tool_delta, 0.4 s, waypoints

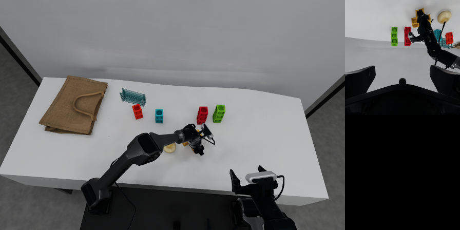R 281 758 207, -12 49 86, -99 -1 -14, 100. L 149 1072 429, 22 97 13, -48 -1 88, 44. Camera 1101, 1 86 50, 100 -2 0

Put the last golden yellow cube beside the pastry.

R500500500 L499496503501499500515
